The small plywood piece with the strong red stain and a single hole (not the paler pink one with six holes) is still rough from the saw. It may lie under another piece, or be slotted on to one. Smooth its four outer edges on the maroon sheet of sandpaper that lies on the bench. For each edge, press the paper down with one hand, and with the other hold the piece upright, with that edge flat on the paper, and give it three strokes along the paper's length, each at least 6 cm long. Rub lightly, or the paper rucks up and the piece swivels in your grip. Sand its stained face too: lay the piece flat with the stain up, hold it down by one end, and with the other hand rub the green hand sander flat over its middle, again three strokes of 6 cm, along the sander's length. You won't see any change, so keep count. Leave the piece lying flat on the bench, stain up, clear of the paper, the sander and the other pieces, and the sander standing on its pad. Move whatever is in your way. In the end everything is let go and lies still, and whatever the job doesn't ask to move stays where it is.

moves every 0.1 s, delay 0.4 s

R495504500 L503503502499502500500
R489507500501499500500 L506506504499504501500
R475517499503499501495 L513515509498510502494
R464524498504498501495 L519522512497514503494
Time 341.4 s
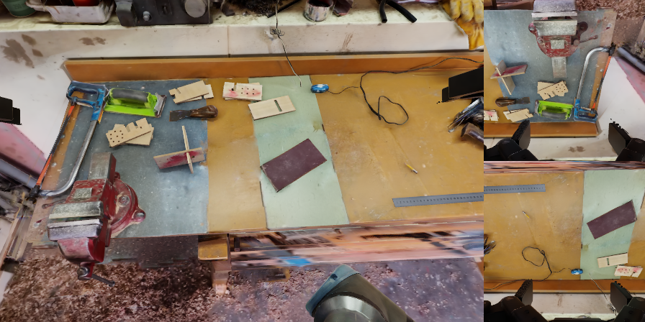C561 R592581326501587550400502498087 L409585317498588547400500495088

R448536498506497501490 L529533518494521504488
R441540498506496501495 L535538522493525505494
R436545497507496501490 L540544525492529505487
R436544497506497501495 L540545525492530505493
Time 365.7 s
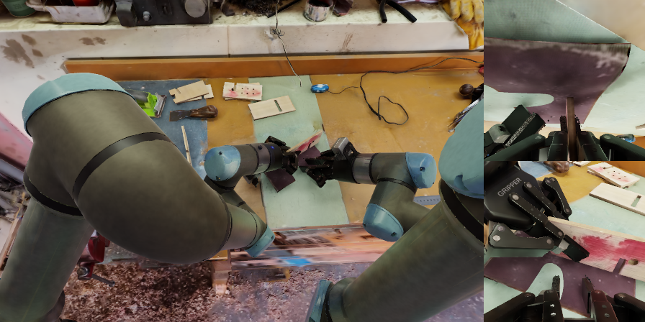C561 R553683350443570543560500580028 L547679360569557545446500584007

L484501490
L484501491
L484501490
L484501491
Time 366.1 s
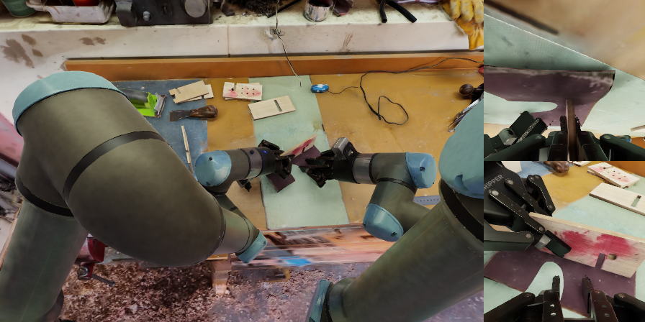C561 R553683350443570543560500580028 L542679356569557545446500584007

L484501490
L484501491
L484501490
L484500491
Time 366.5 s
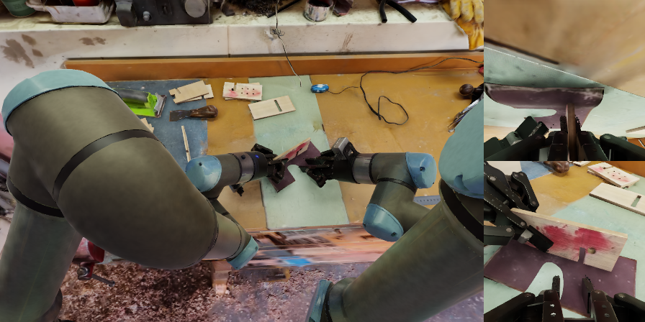C561 R553683350443570543560500580028 L537679353569557545446500584007

L489500494
L494500497
hold
hold
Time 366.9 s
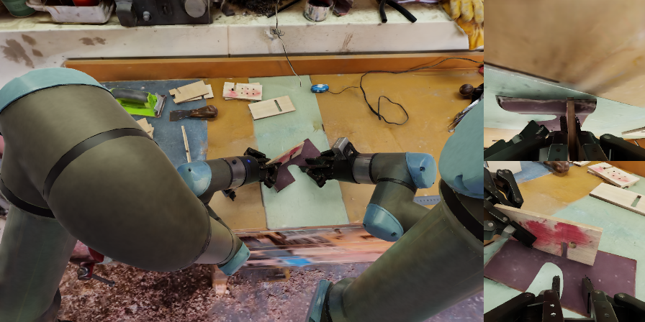C561 R553683350443570543560500580028 L532679350569557545446500584007

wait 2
L499497500
L499495500
L519495513
L539496527
L552497535
L548499531
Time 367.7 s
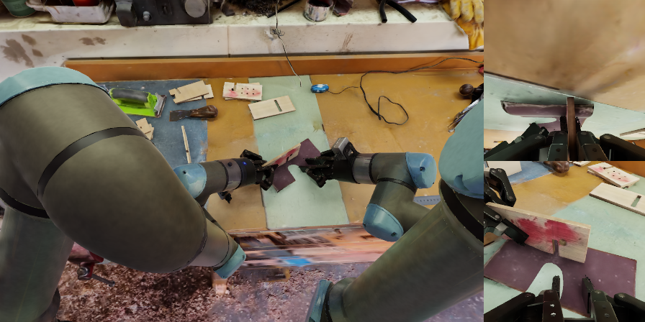C561 R553683350443570543560500580028 L529679348569557544446500584007

L529502518
L513504507
L495505496
L490502493
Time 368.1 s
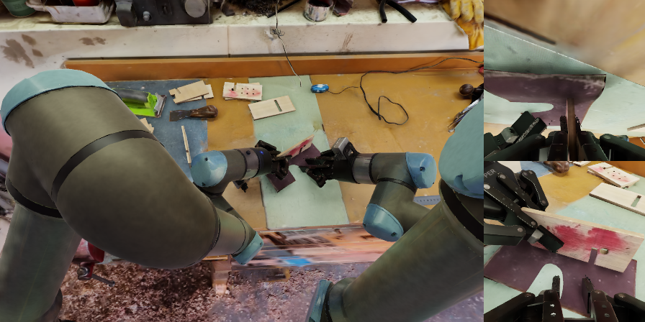C561 R553683350443570543560500580028 L542678357569557545446500584007

L486501490
L484501490
L484501491
L485501491
